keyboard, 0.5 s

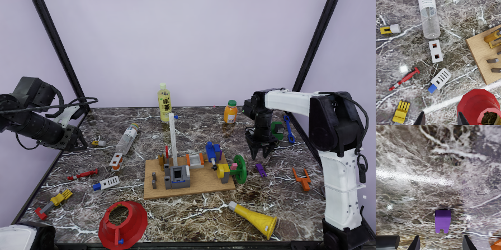R 276 600 504, 5 97 -25, 99 -1 16, 43. L -337 429 409, 21 88 42, 95 -9 -29, 34. Camera 653, -1 65 76, 100 1 0

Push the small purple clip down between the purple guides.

-
